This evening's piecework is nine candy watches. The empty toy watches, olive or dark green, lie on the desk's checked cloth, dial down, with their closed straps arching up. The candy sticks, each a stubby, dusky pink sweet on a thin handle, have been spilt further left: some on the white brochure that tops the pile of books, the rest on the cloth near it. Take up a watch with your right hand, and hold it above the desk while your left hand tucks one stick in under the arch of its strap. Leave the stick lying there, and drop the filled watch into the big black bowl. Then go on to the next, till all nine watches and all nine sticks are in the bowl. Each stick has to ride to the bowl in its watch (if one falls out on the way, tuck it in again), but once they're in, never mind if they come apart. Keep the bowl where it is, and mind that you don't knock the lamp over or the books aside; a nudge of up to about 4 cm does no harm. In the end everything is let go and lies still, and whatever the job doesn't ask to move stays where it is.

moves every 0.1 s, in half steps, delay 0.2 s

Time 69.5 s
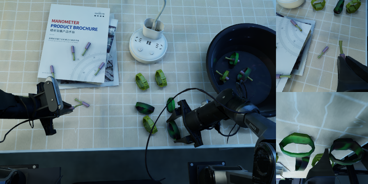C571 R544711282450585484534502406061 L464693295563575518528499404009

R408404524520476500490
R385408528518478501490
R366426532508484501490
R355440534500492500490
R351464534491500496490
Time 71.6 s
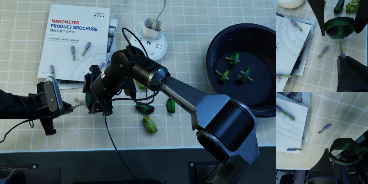C571 R478691299452586483533500406061 L464693295563575518528499404008

hold
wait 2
L505486505497500506493
L508474510496500511493
L529472518496498511493
L547478523497500508493
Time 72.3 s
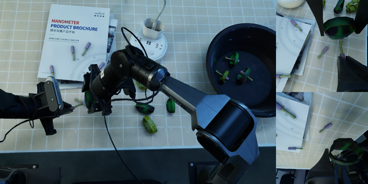C571 R477690300452586483533500406061 L464692295561577517529499404008

L556488525
L560496527502498502493
L549498523
L537498521
L520498514
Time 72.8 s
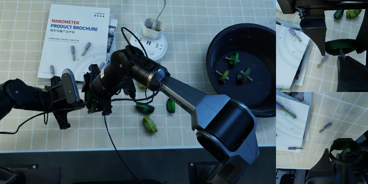C571 R478691300452586483534500406061 L475690298559579515528497404008

L510500510
R498496498 L503500507
R498496498 L501498504
R498498498 L501498504502500502514
L501498504502500502514
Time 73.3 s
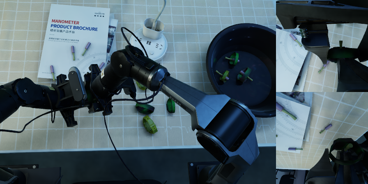C571 R478691300453587484534501406061 L477691299559579515529497404008

L501498504502500502510
L503498505
L503496505
L501496504
L482494499
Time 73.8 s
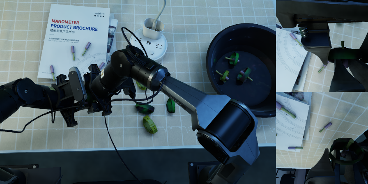C571 R477690300452586483533500406061 L477691299558580516529497404020

L465494492502502500500
L437500488501512504500
L416510482500524510500
R518500503 L434532496498548520500
R533498508499502496490 L459550513499568526500
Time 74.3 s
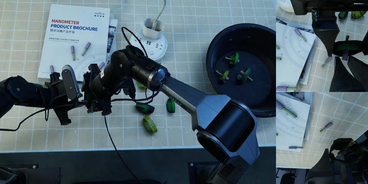C571 R477690300451586484533501406061 L470690300557581516529499404020

R567494521499508496490 L478560529499578528500
R598490532497514495490 L483564538501580527500
R627490540497518495490 L486556532500574520500
R639488542495522495490 L489548524499568516500
R643486542496526497490 L494532513498550512500
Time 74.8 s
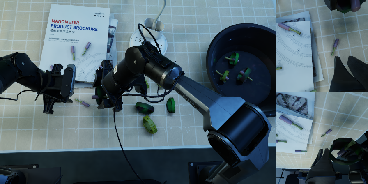C571 R488688304451586487527501404061 L462701307544590494485500401020

R643486542496528497490 L495522505499536508500
R643486541498530500490 L496510497497520504500
R643486541498530500490 L497502493498512502500
R643486539500532502490 L499498492496508499500
R641484540500534502490 L500496490496506499500
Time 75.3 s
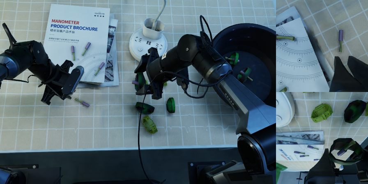C571 R520684315450587499503500400061 L460707312534593484458499409020

R639486538500536502490 L500496490
R639488538500538502490 L500498490
R639494538498544502490 L499498492
R639496540498548502490 L499498496
R640496544498552502490
